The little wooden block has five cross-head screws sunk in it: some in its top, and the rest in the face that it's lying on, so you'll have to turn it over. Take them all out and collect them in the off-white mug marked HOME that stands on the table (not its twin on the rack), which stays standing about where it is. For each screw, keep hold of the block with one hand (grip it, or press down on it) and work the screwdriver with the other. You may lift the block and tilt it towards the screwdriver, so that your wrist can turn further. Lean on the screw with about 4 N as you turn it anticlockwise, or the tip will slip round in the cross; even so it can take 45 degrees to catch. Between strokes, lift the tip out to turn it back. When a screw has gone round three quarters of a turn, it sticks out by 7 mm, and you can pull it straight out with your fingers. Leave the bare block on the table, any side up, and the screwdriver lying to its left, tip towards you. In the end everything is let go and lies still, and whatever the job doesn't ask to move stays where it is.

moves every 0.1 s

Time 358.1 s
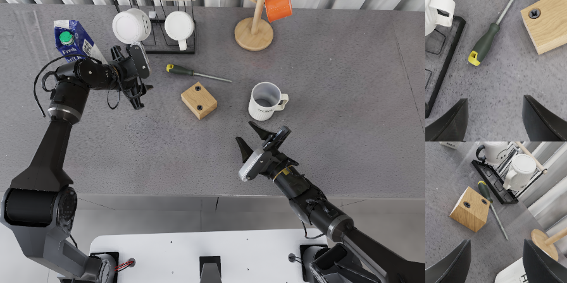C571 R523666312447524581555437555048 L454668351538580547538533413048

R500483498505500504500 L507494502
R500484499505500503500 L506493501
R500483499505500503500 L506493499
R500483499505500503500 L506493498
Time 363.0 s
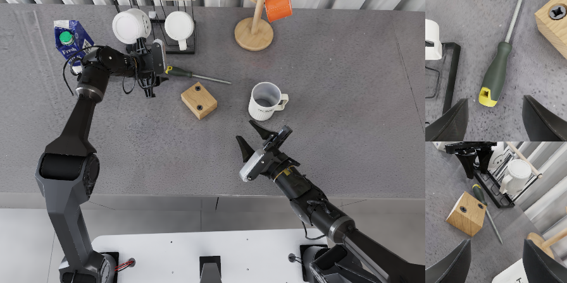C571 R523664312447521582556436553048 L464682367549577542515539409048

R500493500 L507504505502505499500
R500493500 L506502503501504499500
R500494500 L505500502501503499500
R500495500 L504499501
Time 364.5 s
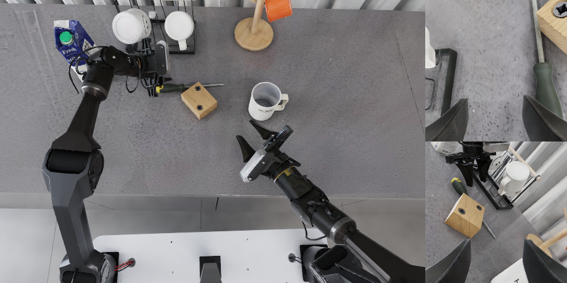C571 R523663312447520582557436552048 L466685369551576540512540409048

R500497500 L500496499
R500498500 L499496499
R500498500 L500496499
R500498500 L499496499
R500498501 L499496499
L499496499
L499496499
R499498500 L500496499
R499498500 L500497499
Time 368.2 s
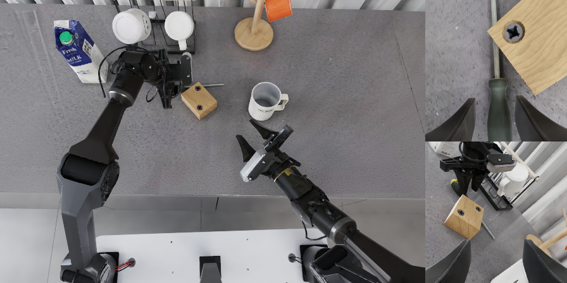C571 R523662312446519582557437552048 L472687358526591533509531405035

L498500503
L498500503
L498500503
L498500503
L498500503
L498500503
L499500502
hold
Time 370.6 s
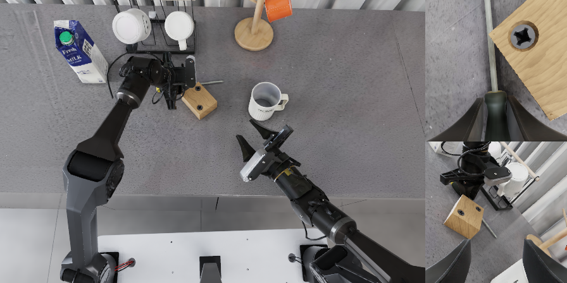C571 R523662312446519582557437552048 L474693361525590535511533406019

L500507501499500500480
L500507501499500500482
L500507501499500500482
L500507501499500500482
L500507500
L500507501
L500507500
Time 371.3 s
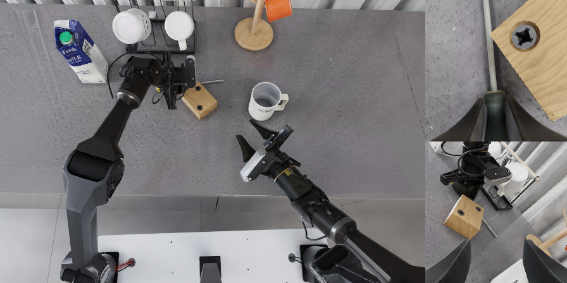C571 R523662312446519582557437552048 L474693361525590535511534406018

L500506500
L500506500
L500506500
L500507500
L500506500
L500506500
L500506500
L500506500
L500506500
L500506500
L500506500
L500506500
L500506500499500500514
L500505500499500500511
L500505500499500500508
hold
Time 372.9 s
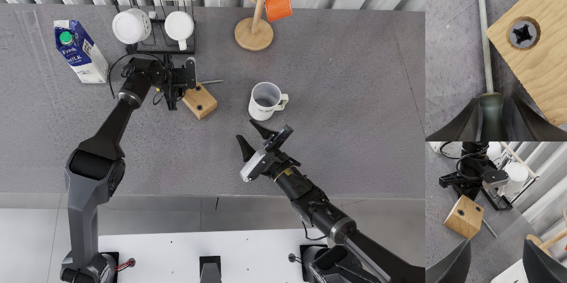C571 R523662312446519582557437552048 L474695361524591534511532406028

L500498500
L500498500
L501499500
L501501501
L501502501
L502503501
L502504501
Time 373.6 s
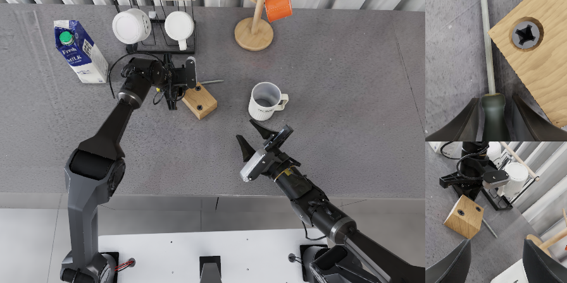C571 R523662312446519582557437552048 L474695361525590535511533406028

L502504501
L502504500500500500472
L501504500500500500472
L501504499499500500479
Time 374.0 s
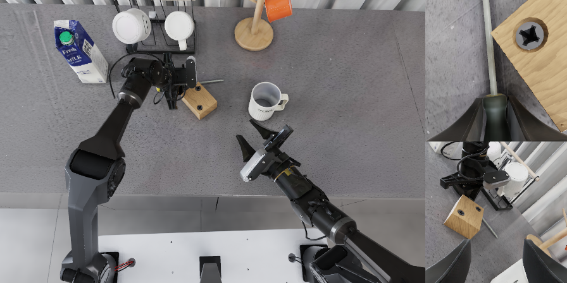C571 R523662312446519582557437552048 L474695362525590536511534407021

L501504499499501500479
L501504499499501500479
L501504498
L501504499
L501504499
L501504498
L501504499
L501504499
L501504498
L501504498
L501504499
L501504499
L501504499
L501504499
L501504499
L501504499
L501504498
L501503498
L500503498
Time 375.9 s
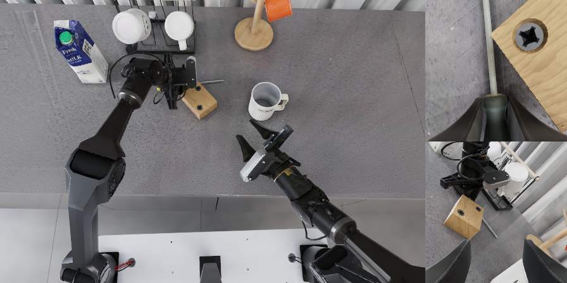C571 R523662312446519582557437552048 L474696362525590536510534407021

L501496499499499500490
L501488499
L505468495500492497490
L508448491501486495490
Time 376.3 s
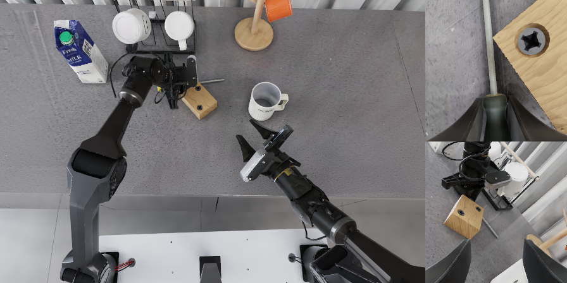C571 R523662312446519582557437552048 L475695361525591534515531406021

L518441484500471487490
L526437480499459480490
L530447477495451474490
L531460477493449471490
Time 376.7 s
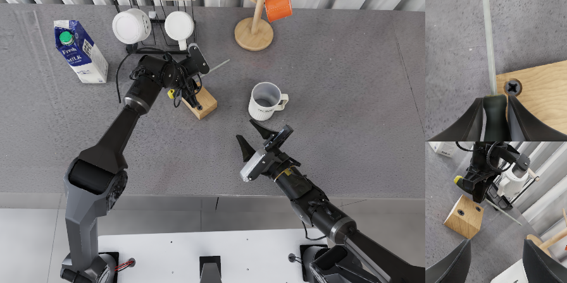C571 R523662312446519582557437552048 L485682354525588539558519421021

L529467477491448469490
L528469478491448468490
L528468477491449467490
L527467477491450466490
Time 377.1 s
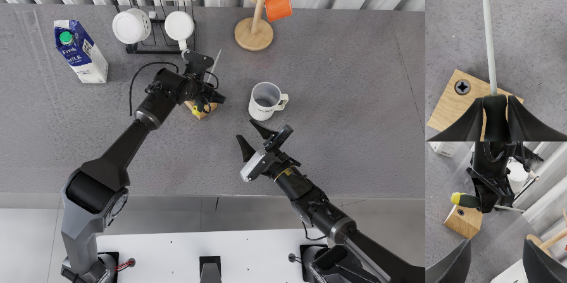C571 R523662312446519582557437552048 L497677345529586542593485468021

L525467476491452466490
L524468476490454465490
L520471480492460469490
L516473483494466473490
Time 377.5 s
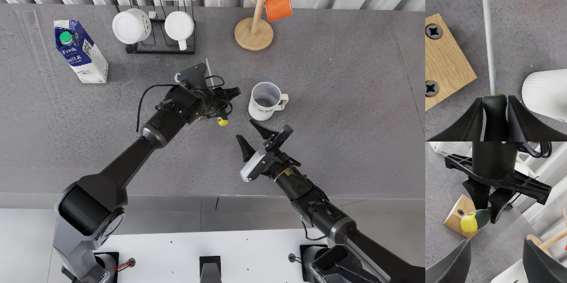C571 R523662312446519582557437552048 L507672336534582545586453521021

L512476488497474479490
L508477492498480483490
L506479496500485487490
L504480498502489490490
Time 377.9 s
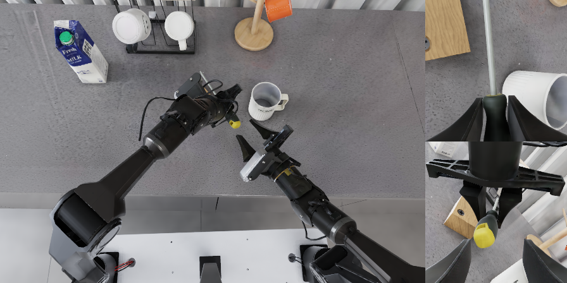C571 R523662312446519582557437552048 L511670331536580547569443545021

L503481500503492492490
L502482501504494494490
L501482502505496495490
L500483502506497496490
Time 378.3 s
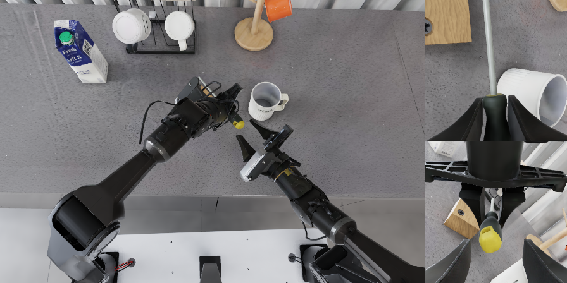C571 R523662312446519582557437552048 L512669330537580548561440551021

L500483504506498498490
L499484505507499499490
L499484506507500499490
L499484506507501499490
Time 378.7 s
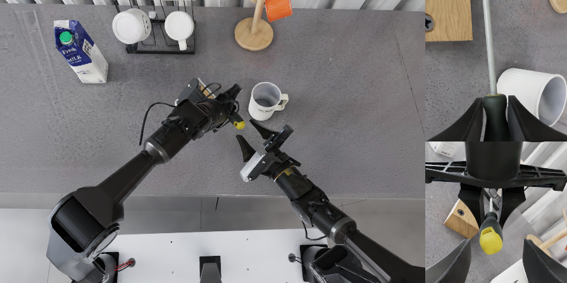C571 R523662312446519582557437552048 L512669330537579548560440553021

L499484506507501499490
L499484506507501499490
L498484506507501500490
L498484506507501500490
L499484506507501499490
L499484506507501499490
L498484506507501500490
L498484505507501500490
L498484505507501500490
L502483501506501500490
L505483496506501500490
L512480486506501500490
L516478477506502501490
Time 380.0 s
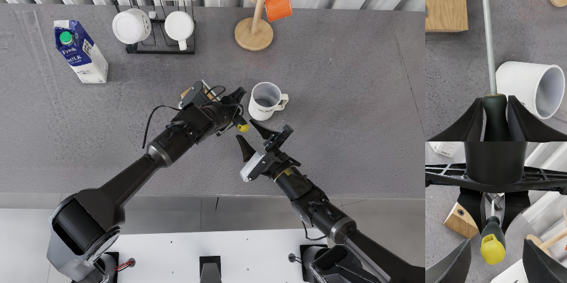C571 R523662312446519582557437552048 L515668326538579548560439551021

L516478475505501501490
L513479477505501501490
L508481485505500501490
L504481491506500500490
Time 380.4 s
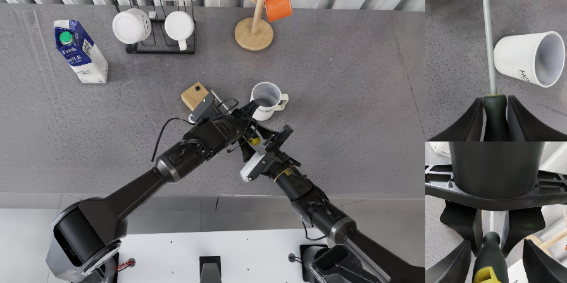C571 R523662312446519582557437552048 L521666318538580547561440552021

L501482496506500500490
L501483498507500500490
L501485499506500500490
L501486500506501500490
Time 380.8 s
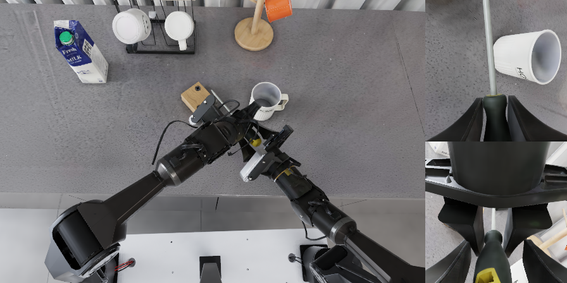C571 R523662312446519582557437552048 L521665317537579549561440551021

L501487500505501500490
L501488500505501500490
L501488500505501500490
L501488500505501500490
L501488500505501500490
L501488500505501500490
L501487500505501500490
L501488500505501500490
L501488500505501500490
L501488500505502500490
L501488500505502500490
R500500500500500500460 L501488500505501500490
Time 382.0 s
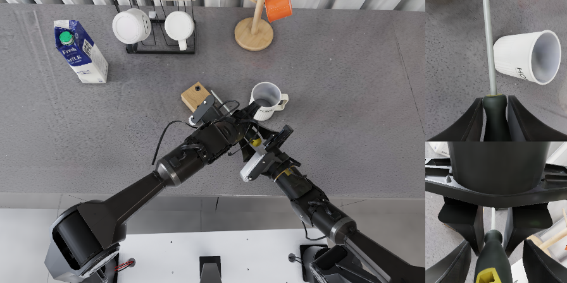C571 R523662312447519582557437552042 L521665317537579549561440552021

R500500500500500500460 L501488501505501500490
R499500500501500500465 L501487501505501500490
R499500500502499498473 L501489500505503501490
R500500500502500498473 L501489500505503501490
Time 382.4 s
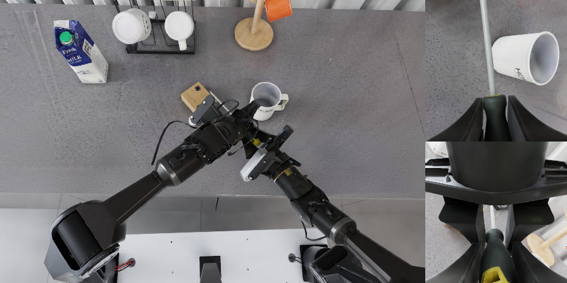C571 R523662312447520582559438553027 L521664317538579549559439553021

R500500500502500499473 L501489500506503501490
L500489500506503501490
L501490500505503501490
L501490500505503501490
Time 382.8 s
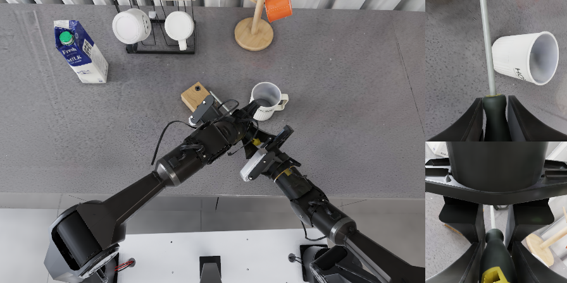C571 R523662312447519582559438552027 L521664317538579549559439552021

L501490500505503501490
L500490500505502501490
L500490500505502501490
L500491500505502501490
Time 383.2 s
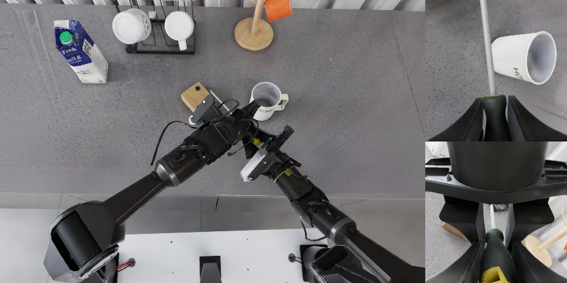C571 R523662312447518583559437551027 L521663317538578550560438551021

L500492500504502501490
R500502501 L500493500504502501490
R500503500 L501493500504502501490
R500502500 L501494500504502501490
R500502500 L501493500504502501490
R500503500 L501493500504502501490
R499503500 L500494500504502501490
R499503500 L500494500504502501490
R499503500 L501493500504502501490
R499502500 L501493500503502501490
R499502500 L501493500503502501490
R500503500 L500494500504502501539
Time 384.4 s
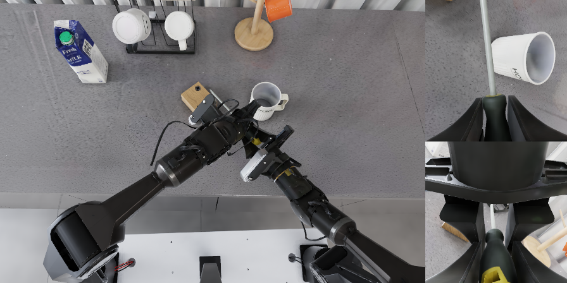C571 R523662312447517583558437551027 L521663317538578550560438551024

R500503500 L500493500504502501539
R499502500 L501493500503502501532
L500494501503501501512
R500501499497500502490 L498494503503500501500
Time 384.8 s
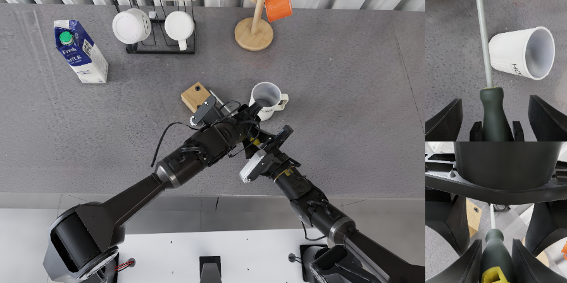C571 R523662312447518583556434550027 L522663316539578549561438550059

R500500500497500502490 L498494504503500501500
R500501500497500502490 L497494504503500501500
R500501500497500502490 L497494504503500501500
R501501500497501503490 L497494504503500501500
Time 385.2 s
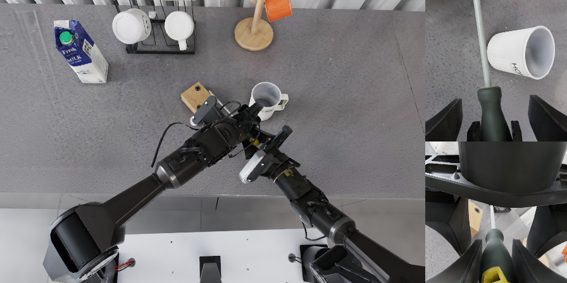C571 R522662312446518582555433551027 L522663316539578549561438550059

R501500500497501503490 L497494504503500501500
R501500500497501503490 L494489501504500501500
R501501500497501503490 L491484498504500501500
R501501500497501503490 L481472492506502502500
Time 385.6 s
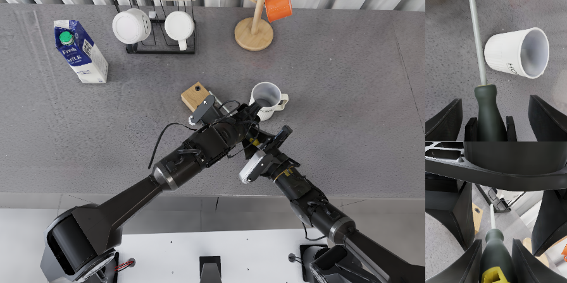C571 R522662312446518582555433551027 L521660315539577551560437548059

R501500500497501503490 L472466487508503504500
R503500500494502508490 L464474496518509508510
R505499500492503513490 L461486509526513511510
R511498500485506526490 L463500522532518515508
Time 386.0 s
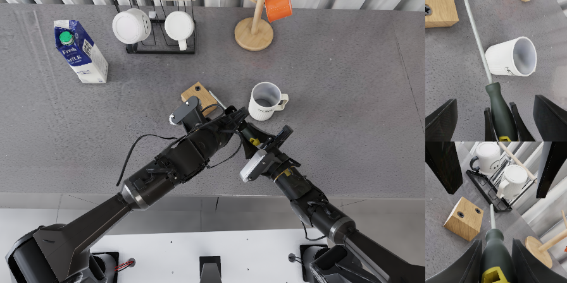C571 R523662312446518582560439552027 L510652312540570559569435530069

R516496500480508536490 L466507531535520516500
R521492498476510549490 L466513536539524519509
R523489497474511557490 L466518538541527522508
R524488496472510562490 L467527539543532525514
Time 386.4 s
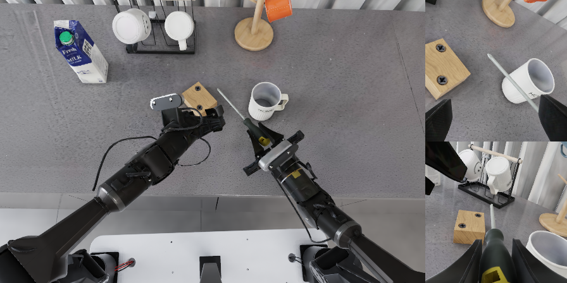C571 R529662312449515585584489553027 L496658322544554572585448487080

R523489496472509563490 L469535539542535528511
R522490495472508564490 L474542535538536525514
R522491494473507563490 L479550531532536522510
R521492493473506564490 L485548522523531515507
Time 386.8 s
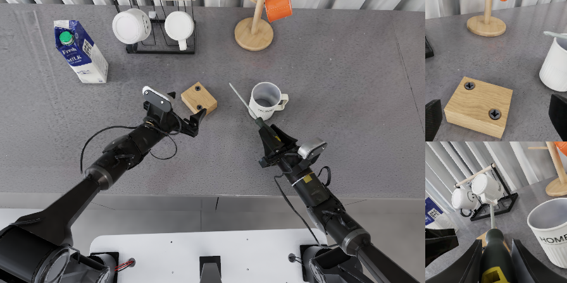C571 R536659311452508587573558535027 L484672334558540571580488441097

R520493492474505564490 L487541515517525508500
R519494492475504562490 L491528508510518503500
R518494492476504561490 L494519505506512499500
R515496493480502551490 L496511503503507497500
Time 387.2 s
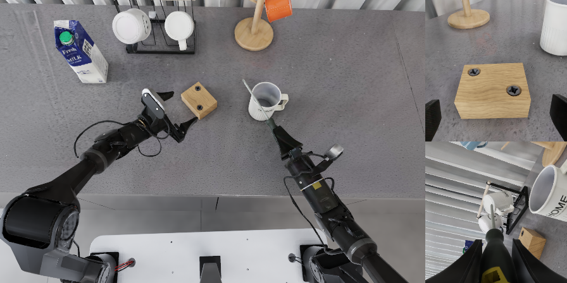C571 R542657309455502589522597509027 L480683336569538562566502425098

R512497494483502543490 L497506504502504496500
R508498495488501531490 L499501503501502496500
R506499497491501523490 L499499504500500495500
R505499498494501515490 L500498504500499495500
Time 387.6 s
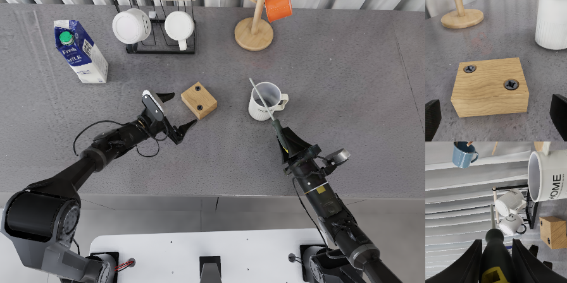C571 R544657307456500590489599495027 L480684335571537560563504422098

R505499499496501511490 L500498504500499495500
R503500499497500506490 L500498505499499495500
R503501500498500504490 L499498505499499494500
R502501500498500503490 L499498505499498494500
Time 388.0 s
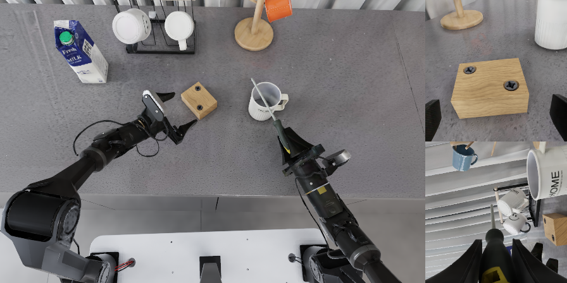C571 R544656307456499590485599494027 L480684336571537559562505422098

R502500500499501503490 L499498504499498494500
R502501500498501503490 L500499504498498494500
R502501500 L500499504498498494500
R502501500 L500498504498498494500
R502501500 L499498504498498494500
R502501500 L499499504498498494500
R503501501 L499498504498498494500
R502501501 L500499504498498494500
R502501500 L500499504498498494500
R502501500 L500498504499498494500
R502502501 L499498504498498494500
R502502501 L499499504498498494500
R502502501 L499499504498498494500
R502502501 L502502508498498494500
R502502501 L505506511498498493500
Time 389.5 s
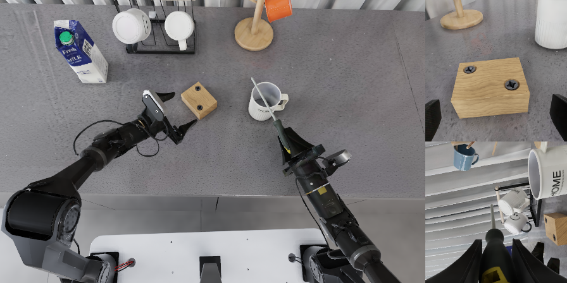C571 R544656307456498590484599494027 L480685336571537559562505422098

R502502501 L506508514498498493500
R502502501 L506508515499497492500
R501502500 L506504512499498492500
R501502500 L506502509500498493500
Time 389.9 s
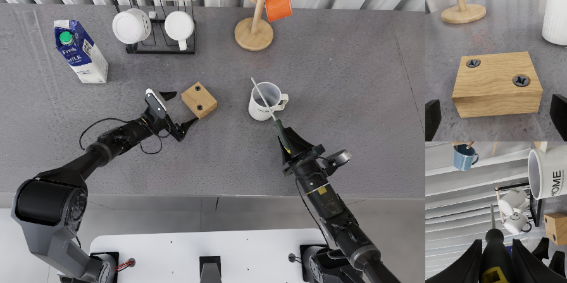C571 R545656307456498590484599494027 L481689339571537560563503423098

R502502501 L505498506500498493500
R503502501 L504496505500498493500
R502502501 L503495504500499493500
R501502500 L503495504500499494500
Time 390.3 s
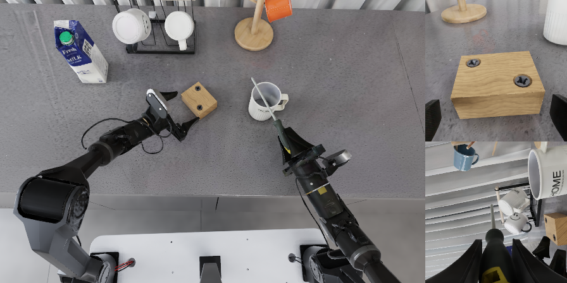C571 R545656307456498590484599494027 L481689340571537560564503423098

R502502500 L503494504500499494500
R502502501 L502494504500499494500
R502502501 L502495503499499494500
R502502500 L502495503499499494500
R502502501 L502496503499499494500
R502502501 L502496503500499494500
R501502500 L502495503500499494500
R501502500 L502495503499499494500
R502502501 L502496503499498494500
R502502501 L502496503499498494500
R502502501 L502496503499499494500
R502502501 L502496503499499494500
R502502501 L506497507499498494500
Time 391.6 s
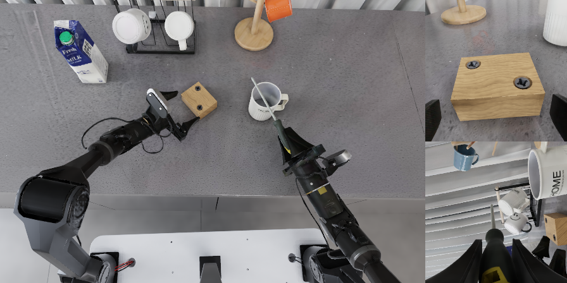C571 R545656307456498590484599494027 L482689340571536560563503423098

R502502501 L511498510500498493500
R502502501 L517501514500499493500
R502502501 L521503518499498493500
R502502500 L519503517499498493500
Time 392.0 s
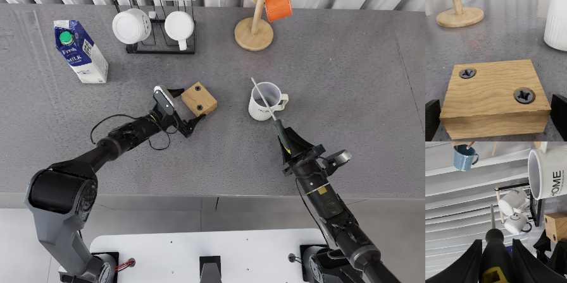C571 R545656307456498590484599494027 L487691343573535559563502422098

R501502500 L515502514499498494500
R501502500 L509500511499497494500
R501502501 L506498509500497495500
R502502501 L503496507500497495460
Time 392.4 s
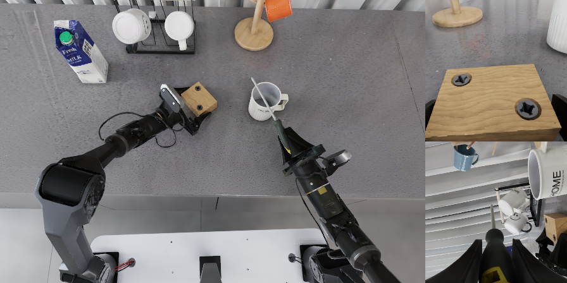C571 R545656307456498590484599494027 L490693345573534559563501422093

R502502501 L502495506500498495460
R502502501 L501495505500498495460
R502502501 L501495505500498495460
R502502501 L500495504500498495460
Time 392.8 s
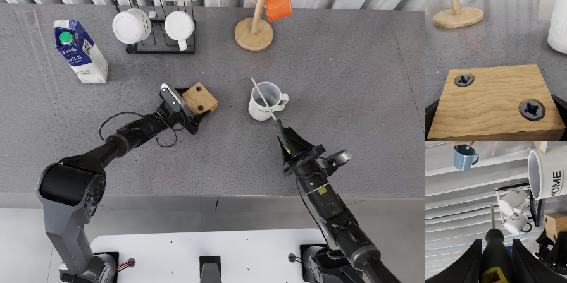C571 R545656307456498590484599494027 L490693346573534559563501422088

R502502501 L500495504500498495490
R502502501 L500495504500498495490
R502502501 L501495504500498495490
R501502500 L501495504500498495490
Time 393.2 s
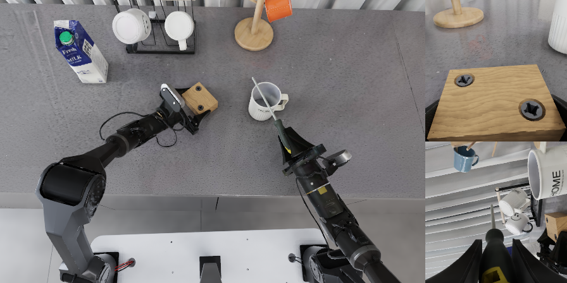C571 R545656307457498590482598493027 L490693346573534560563501423088

R501502500 L500495504499498496490
R501502500 L500495504499498496490
R501502500 L500495504499498496490
R501502500 L501496503500499496490
L501496503500499496490
L500495504500499496490
L500495504499498496490
L500495503499498496490
L500496503500499496490
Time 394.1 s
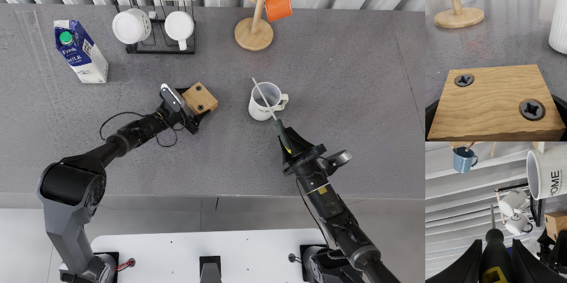C571 R545656307457499590482598493027 L490693346573534560563501423088

L500496503500499496490
L501495503500499496490
L500495503499498496490
L501489503503498500490
L501482503506498504490
